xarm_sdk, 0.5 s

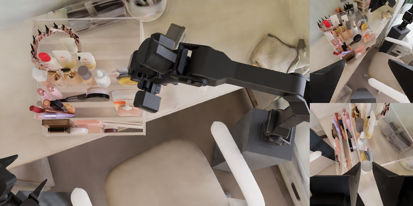R 242 -58 242, 37 48 -80, 83 -55 6, 21. L 94 258 292, 42 -65 -63, -84 -54 0, 86. Camera -53 5 1179, 22 -8 -97, -34 -94 0
right.set_servo_cartesian([242.2, -58.2, 242.0, 176.0, -36.7, 59.0])
right.set_gripper_position(203)
left.set_servo_cartesian([94.3, 257.5, 291.5, -179.9, -50.7, -57.4])
left.set_gripper_position(850)

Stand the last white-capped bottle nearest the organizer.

right.set_servo_cartesian([218.7, -152.6, 197.8, 177.0, -38.8, 68.1])
right.set_gripper_position(167)
left.set_servo_cartesian([95.5, 255.6, 289.5, -180.1, -49.4, -57.5])
